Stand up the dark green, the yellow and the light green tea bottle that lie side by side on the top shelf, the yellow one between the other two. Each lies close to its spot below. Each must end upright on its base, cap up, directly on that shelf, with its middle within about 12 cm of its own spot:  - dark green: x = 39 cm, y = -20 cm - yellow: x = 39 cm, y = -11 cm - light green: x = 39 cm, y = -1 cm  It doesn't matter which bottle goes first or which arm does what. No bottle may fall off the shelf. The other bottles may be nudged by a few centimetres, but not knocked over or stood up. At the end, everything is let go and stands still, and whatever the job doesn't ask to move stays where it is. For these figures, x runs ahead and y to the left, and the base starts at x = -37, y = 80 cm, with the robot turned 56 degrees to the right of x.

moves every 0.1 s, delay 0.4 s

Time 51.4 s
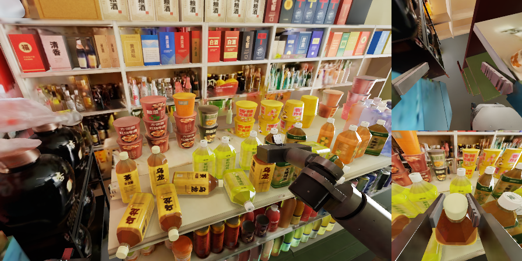C527 R564599407490539591599498512030e610610304 L383694356495568573600502505078e385643237 E500526

R500503501498500500514
R500502500500500500513
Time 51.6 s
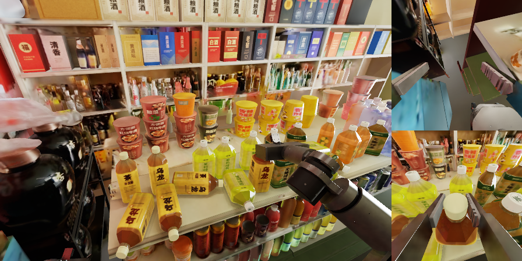C527 R563600409490543590599499512030e608608305 L383694356495568573600502505078e385643237 E500526

R500502500500500500507
hold
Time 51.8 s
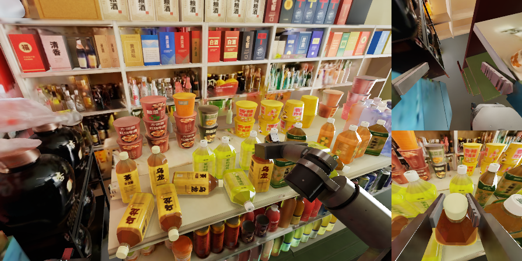C527 R563600410490543590599498512030e607608306 L383694356495568573600502505078e385643237 E500526

hold
hold
